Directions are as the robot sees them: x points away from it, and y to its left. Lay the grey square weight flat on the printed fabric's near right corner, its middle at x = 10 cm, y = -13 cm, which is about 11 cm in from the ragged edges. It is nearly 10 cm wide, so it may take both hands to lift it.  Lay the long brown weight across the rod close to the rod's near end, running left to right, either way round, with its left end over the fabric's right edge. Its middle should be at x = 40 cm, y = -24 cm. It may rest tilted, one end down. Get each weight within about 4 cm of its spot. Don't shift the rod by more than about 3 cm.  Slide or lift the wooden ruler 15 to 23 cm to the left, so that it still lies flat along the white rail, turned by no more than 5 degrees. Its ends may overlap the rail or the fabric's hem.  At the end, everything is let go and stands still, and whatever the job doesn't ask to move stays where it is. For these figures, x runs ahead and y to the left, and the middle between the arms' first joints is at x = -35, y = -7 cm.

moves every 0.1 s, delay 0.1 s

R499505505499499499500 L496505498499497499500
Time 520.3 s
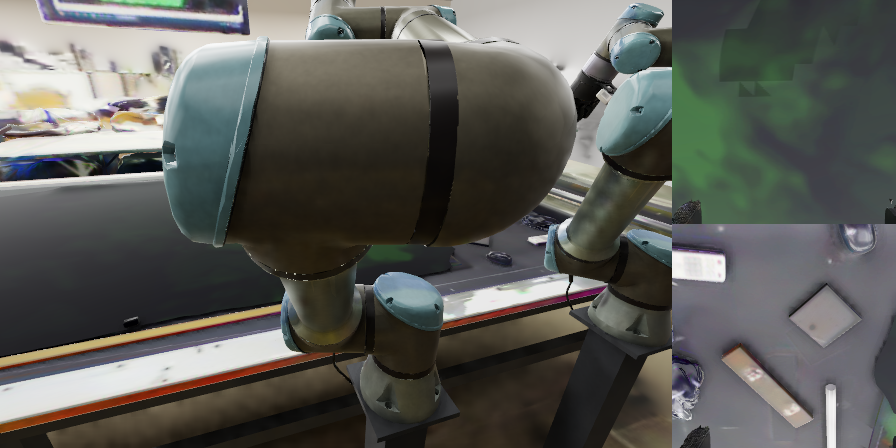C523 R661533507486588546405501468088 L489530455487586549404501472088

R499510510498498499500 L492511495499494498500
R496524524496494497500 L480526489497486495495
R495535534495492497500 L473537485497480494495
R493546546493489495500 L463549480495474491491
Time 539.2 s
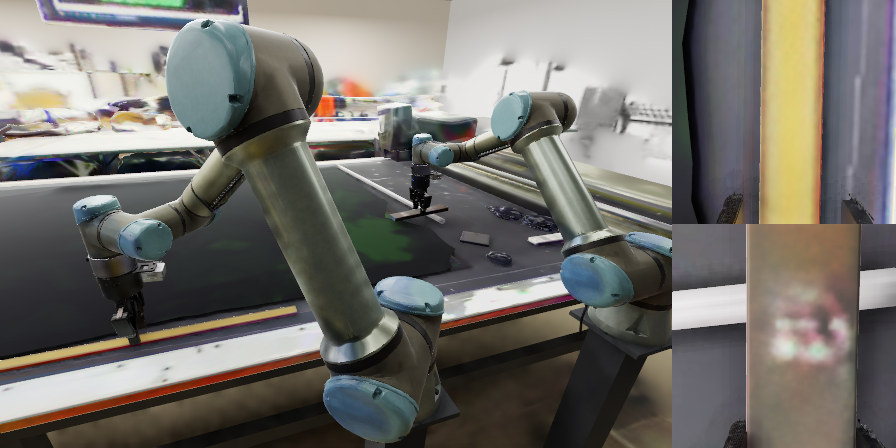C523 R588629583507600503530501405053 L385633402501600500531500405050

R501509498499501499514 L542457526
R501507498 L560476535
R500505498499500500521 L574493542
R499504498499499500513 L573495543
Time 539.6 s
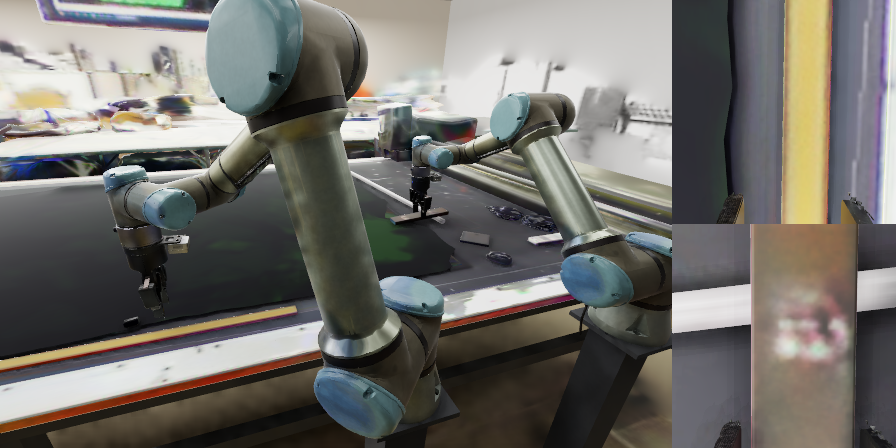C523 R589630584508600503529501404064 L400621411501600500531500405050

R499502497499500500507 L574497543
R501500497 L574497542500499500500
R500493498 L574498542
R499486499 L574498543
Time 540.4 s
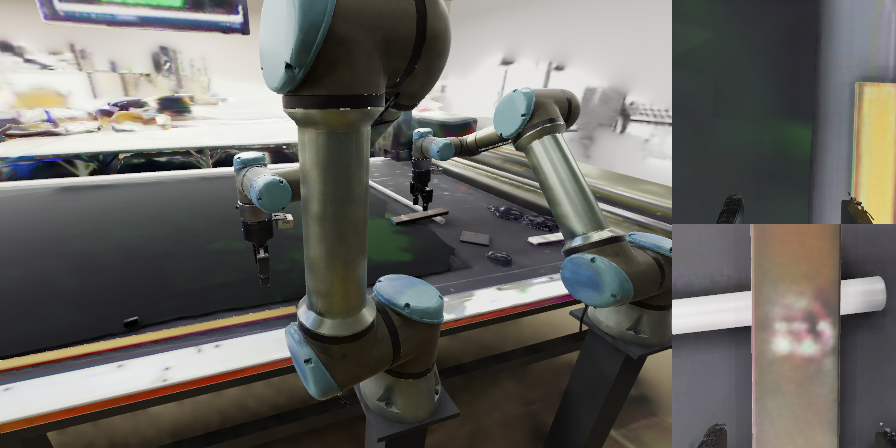C523 R589622583508600503529500404074 L454620442502600500531499405050

R526485484 L575498543
R531493480498499502500 L575499542
R536500477499499502495 L575499543501499500500
R536502477499499503495 L574499543
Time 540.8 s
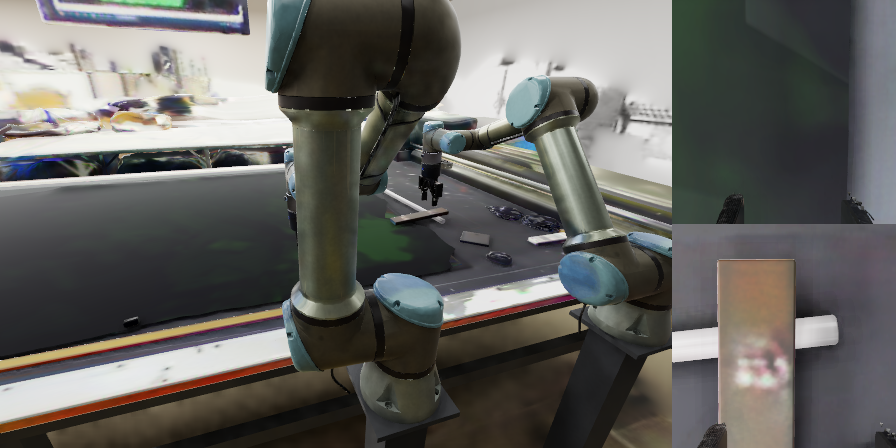C523 R598616578506600502530500405073 L481620457502600500532499405050

R536504477499499502493 L574499543
R536503477498499502500 L575498543
R536503478498499502500 L575498543
R537503477 L576499543500500499500
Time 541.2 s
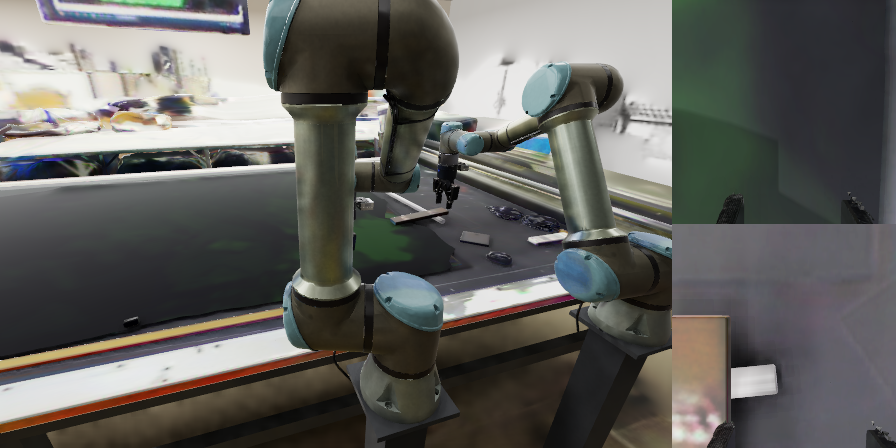C523 R611616570504600501531500405066 L508619472502600501532500405050

R536504477499500502500 L575499543
R536503477499499502500 L576499543
R536503477499499503494 L576499543501499499500
R536503477499499503494 L576500543
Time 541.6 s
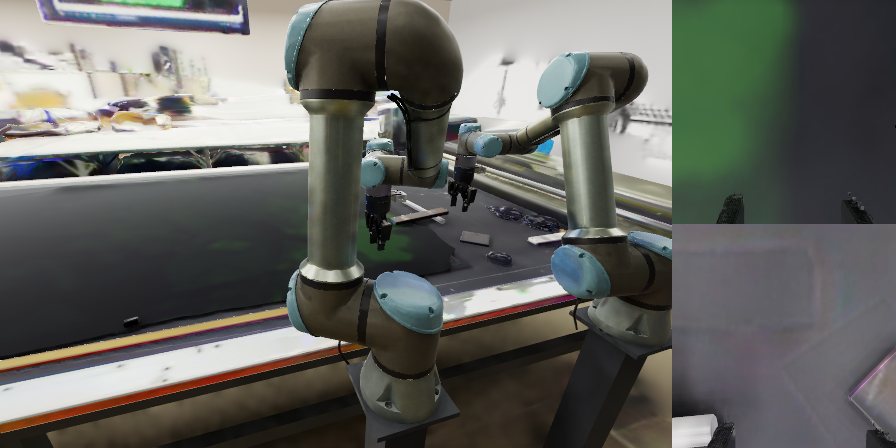C523 R624616563501600500532500405066 L535619488503600501532500405050

R536504477499500503492 L575500543
R536503477 L575499543
R536504477498499502500 L575499542
R535503477 L576499542
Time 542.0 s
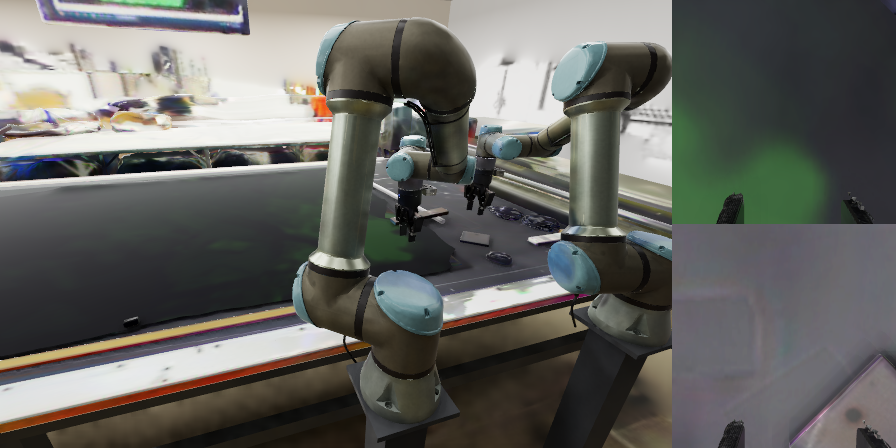C523 R637617555498600500532500405058 L562619503504600501533500406050

R532508477498499503500 L576500542
R528512477499499503500 L575500542500499499500
R517521481499499502495 L572505540
R508525484499499501495 L569510538
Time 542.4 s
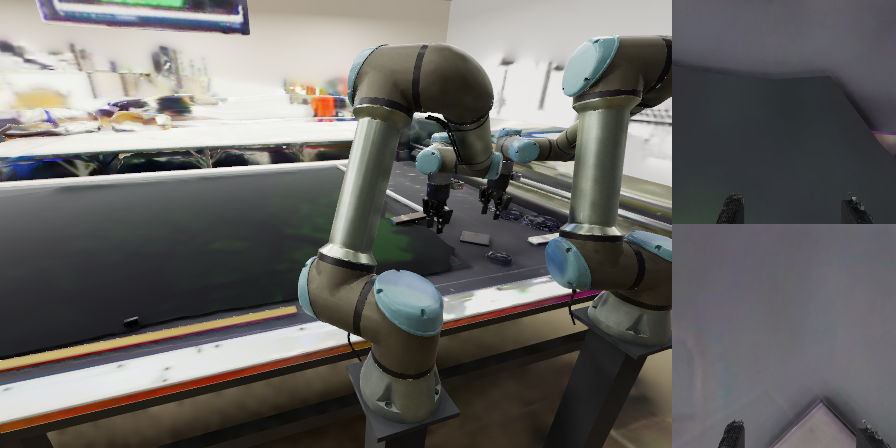C523 R648619547496600499533500406057 L589619519505600501534500406050

R499526489 L561519533
R496524491 L554523529
R494517495 L538522519
R495513495 L528517514
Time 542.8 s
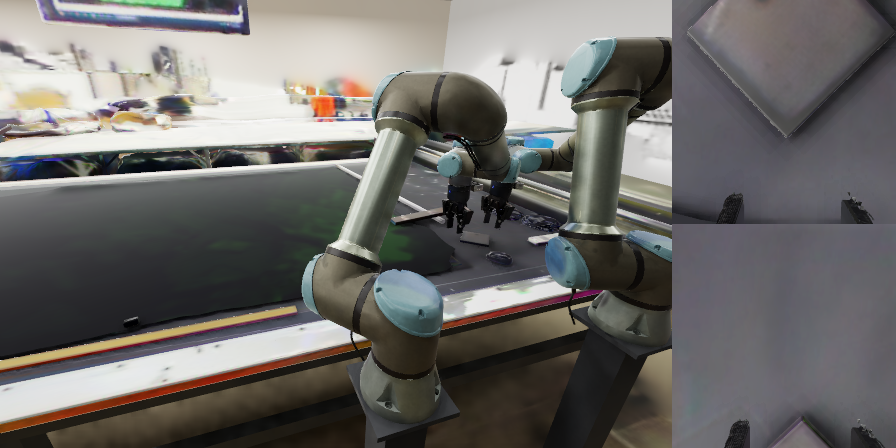C523 R649626545495600499534500406052 L611626530505600501534500406050

R497507497 L512509506
R498506497 L506504503
R498504497
R499503497
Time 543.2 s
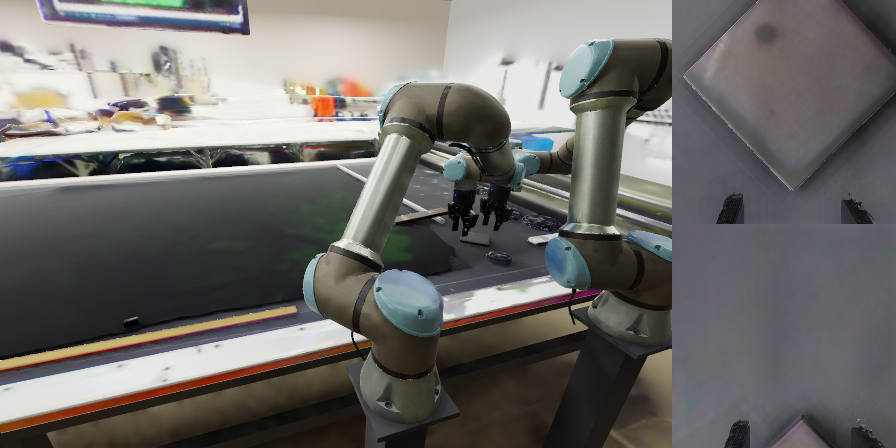C523 R648628544495600498534500406052 L615629533505600501534499406050

R499503497
R499503497
R499503498
R499502499
hold
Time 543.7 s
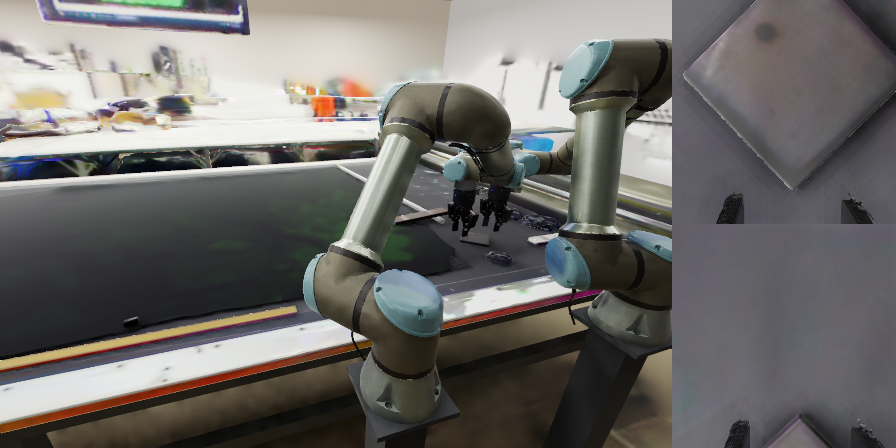C523 R648629544495600498534500406052 L615629533505600501534500406050

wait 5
R501504500 L502504500
R502508500 L503509501
R503513500 L505515501
R505515501 L504520500
R504515501 L503518500
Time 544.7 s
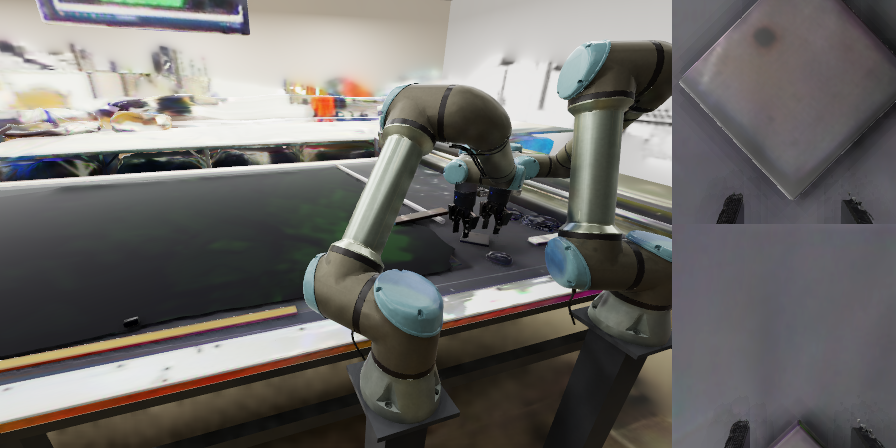C523 R648632543495600498534499406052 L617632533505600502534500406050

R503512501 L501516500
R501509500 L500513500
R501508501 L499513499
R501505501501501500486 L499509499500501500485
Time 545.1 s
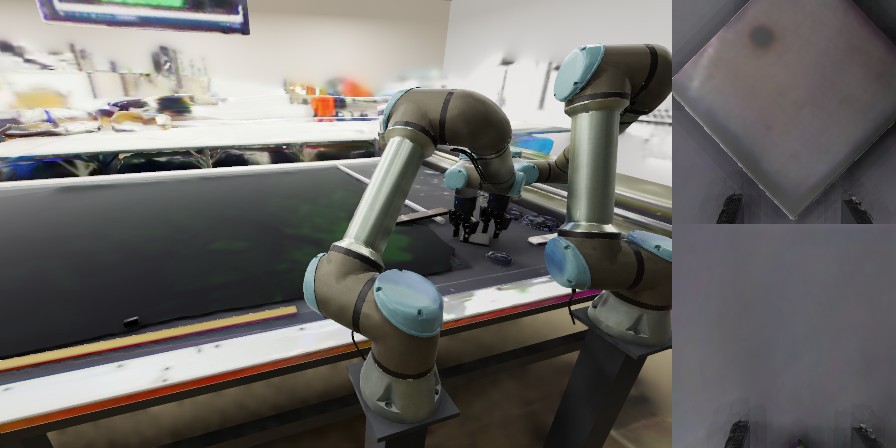C523 R649636543495600498534499406052 L617636533505600502534500406050

R501502501501501500486 L499506499500501500485
R501500500500501500478 L500503500500500500480
R501499500500500500490 L500502500500500501493
R501499500500500500488 L500502500500500501490
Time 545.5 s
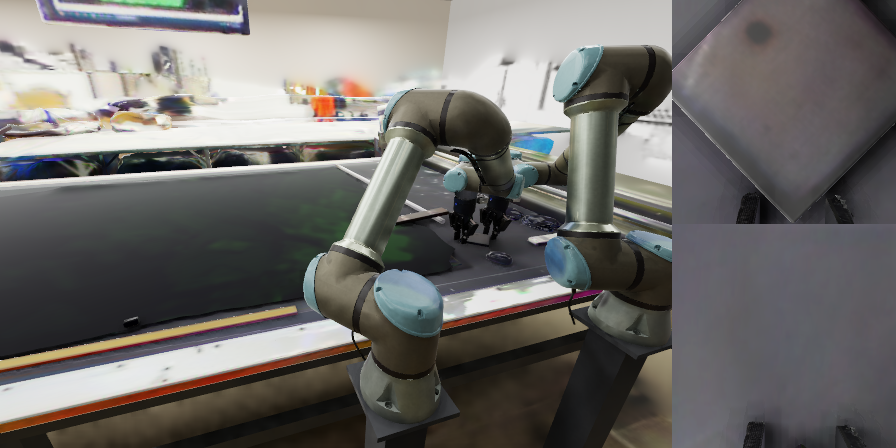C523 R649637544495600498534500406033 L617637533505600502533500406032

L500501500500500500495
R501499500500501500493 L500500500499500500493
hold
R501499499500501500493 L501499500500500500493
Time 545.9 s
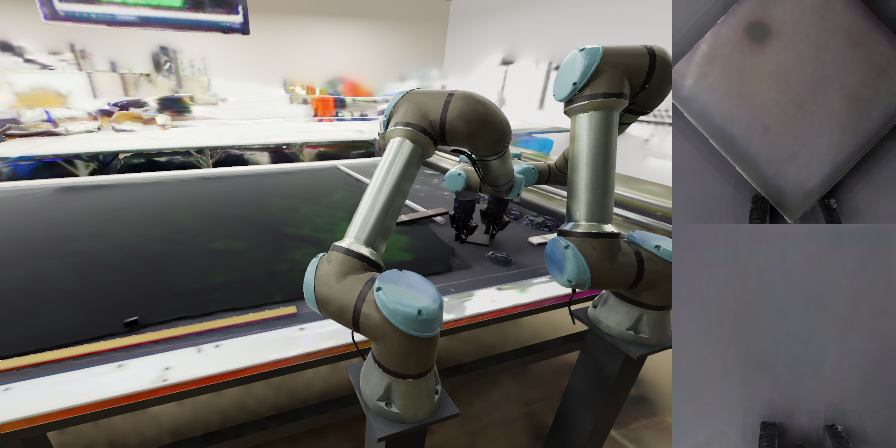C523 R649637544495600498533500406024 L617638533505600502533500406024

R500499499500500500494 L502500500501500500494
R500499499500500500491 L502499500501500500491
R499499500500500500491 L501498500500500500491
R499499500500500500485 L502497500500500500486
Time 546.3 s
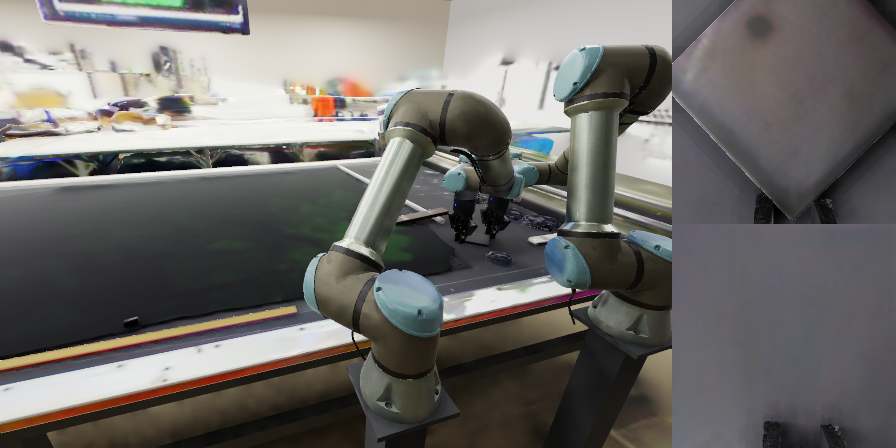C523 R649637543495600498533500406022 L617638533505600502534500406021

R499498500500500500485 L502497500500500499486
R499498500500500500478 L502497501501500499480
R499498500500500500478 L502496501501500499480
R498497501500500500478 L502495501501500500480
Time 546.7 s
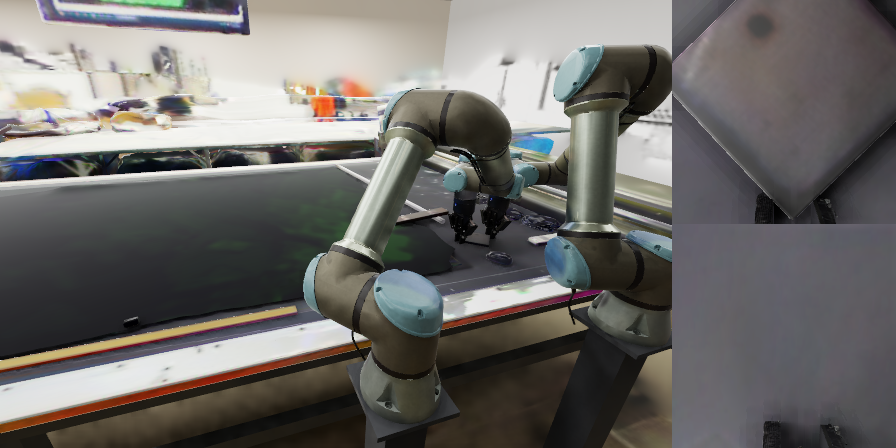C523 R649637543495600498533500406022 L617638533505600501534500406021

R498496501 L502494501
R498494501 L503492501
R498492502 L504490501
R498489502 L504487502
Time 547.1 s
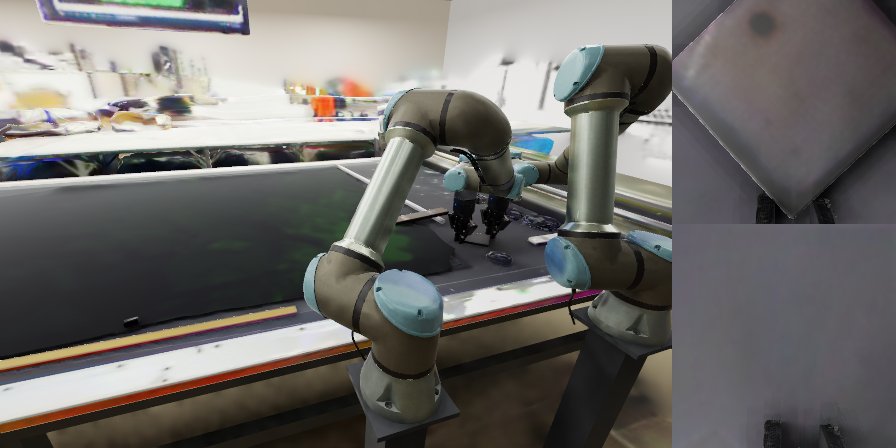C523 R649637543495600497533499406021 L616637532504600501534500406020

R498488502 L504486502
R496484500 L501482500
R493482498 L499478497
R483485491 L489481491
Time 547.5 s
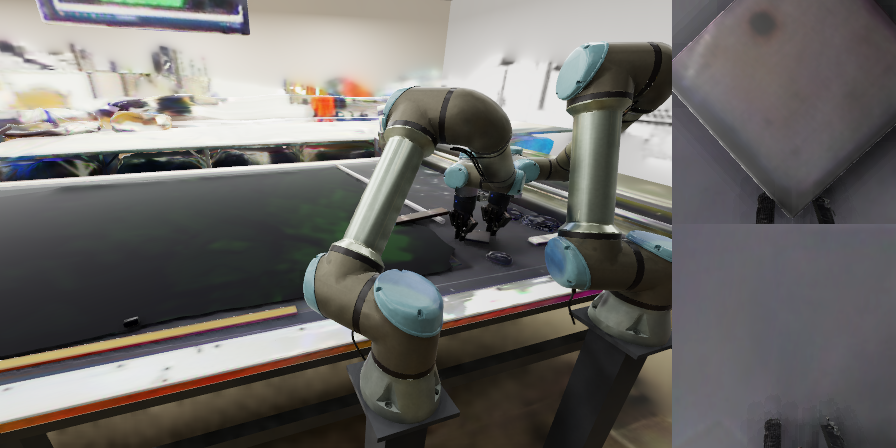C523 R649633543496600497533499406021 L616634532504600501534500406020

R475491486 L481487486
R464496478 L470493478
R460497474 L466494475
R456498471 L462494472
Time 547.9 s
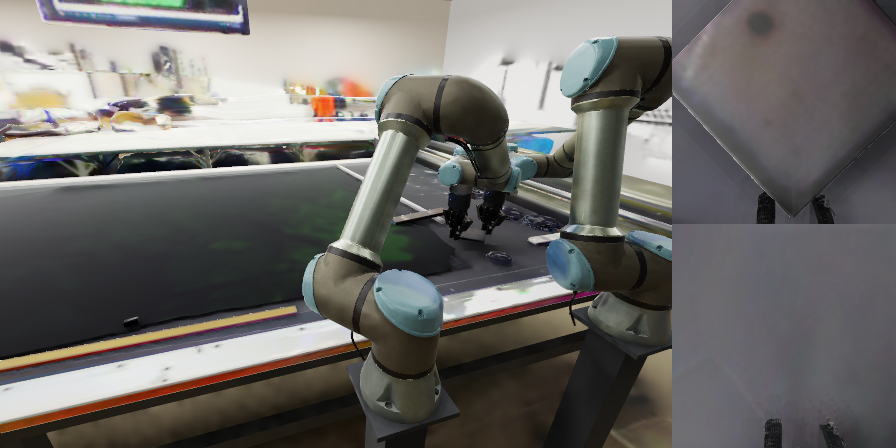C523 R640630537496600498533499406020 L607631526504600501534500406019

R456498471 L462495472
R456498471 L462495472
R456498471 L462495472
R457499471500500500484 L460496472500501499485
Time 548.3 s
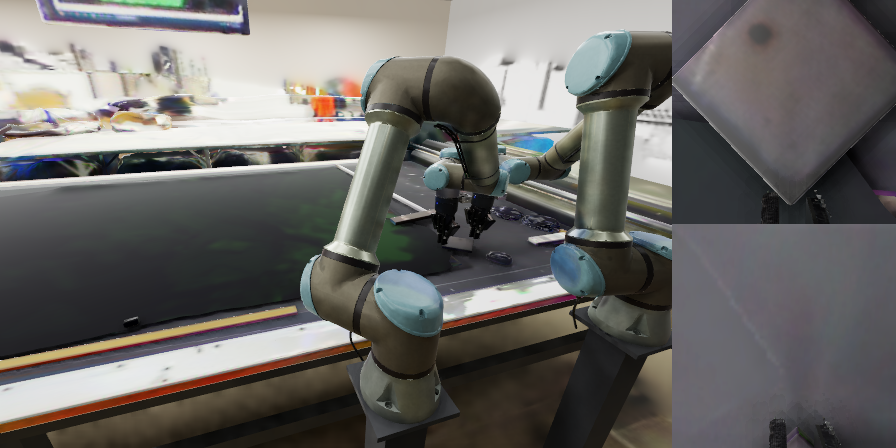C523 R625630526495600498533499406012 L593631515504600502534500406010

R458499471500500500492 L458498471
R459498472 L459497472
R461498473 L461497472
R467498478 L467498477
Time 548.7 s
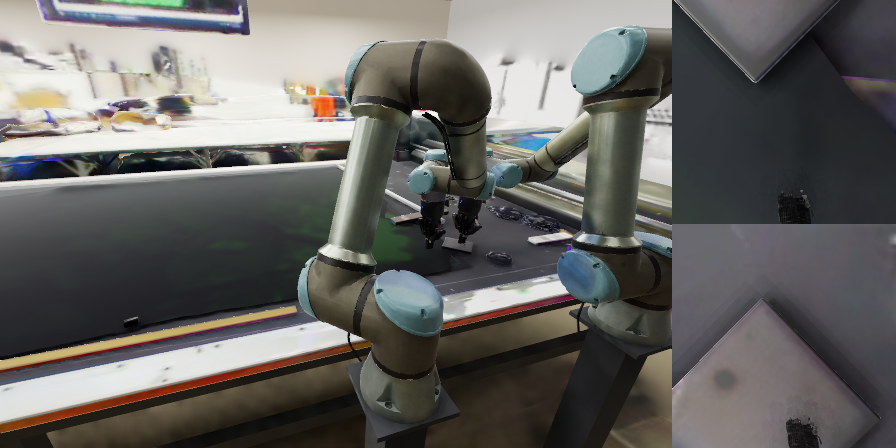C523 R610630515495600497533499406000 L578630505505600501533499406001

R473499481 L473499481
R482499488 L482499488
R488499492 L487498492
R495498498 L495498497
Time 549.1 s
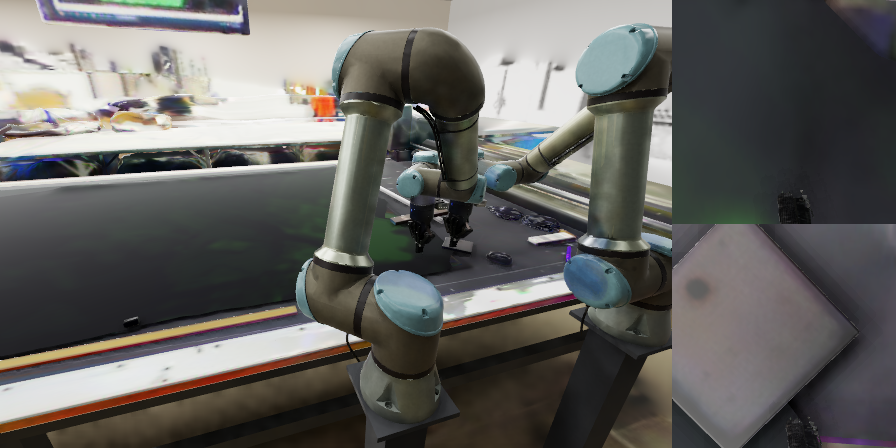C523 R600630509495600497533499406000 L569630498505600501533499406001

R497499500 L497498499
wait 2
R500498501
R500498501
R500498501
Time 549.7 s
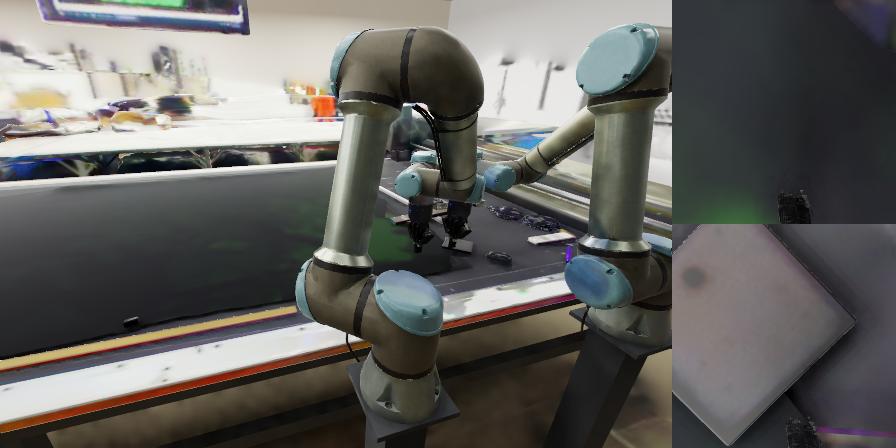C523 R600630508495600497533499406000 L568630498505600501533499406001

hold
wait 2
R505499505501500500514 L505500504500500500514
R511499508501500500505 L510499507
R524499518500500500515 L523498516500499500516
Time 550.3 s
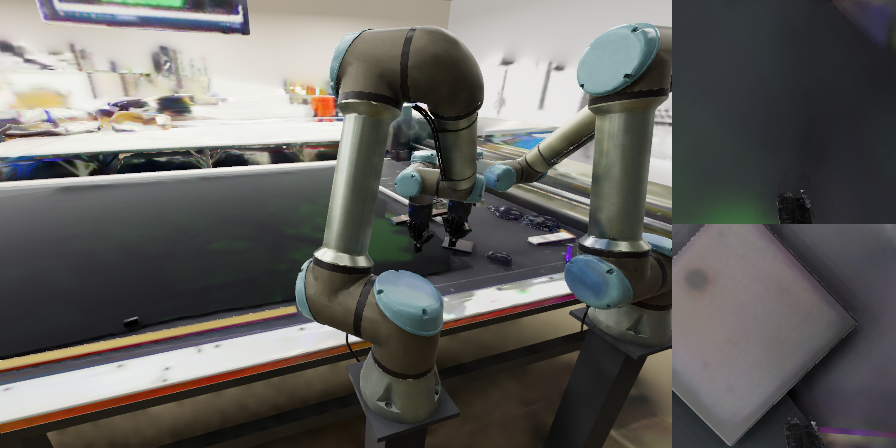C523 R600629509495600498533500406007 L569629499505600501533500406007

R533499522 L532499521
R540498527499499500523 L540499527500499501515
R541498528500499500513 L540499528500500501513
R541498528500499500523 L539498528500500500524
